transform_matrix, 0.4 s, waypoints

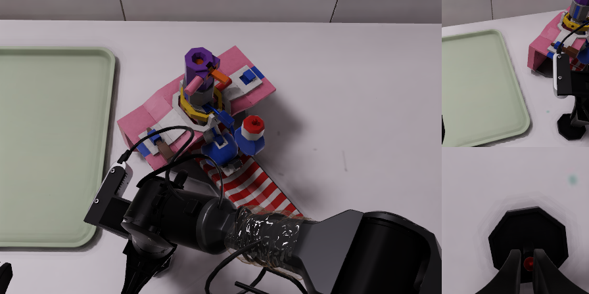R 195 109 46, 6 15 -99, 94 -34 1, 8. L 108 267 301, 85 -22 -48, -24 -97 2, 98. Camera -28 -8 864, 43 2 -90, 2 -100 -1
right matrix: 0.334 0.940 0.065 0.195 0.928 -0.340 0.151 0.109 0.164 0.010 -0.986 0.046; gripper: 0.008
left matrix: 0.471 -0.244 0.848 0.108 -0.099 -0.969 -0.225 0.267 0.877 0.022 -0.480 0.301; gripper: 0.098

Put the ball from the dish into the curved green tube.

right matrix: 0.334 0.940 0.068 0.196 0.927 -0.341 0.157 0.111 0.170 0.011 -0.985 0.056; gripper: 0.007
left matrix: 0.471 -0.244 0.848 0.108 -0.099 -0.969 -0.224 0.267 0.877 0.022 -0.481 0.301; gripper: 0.099
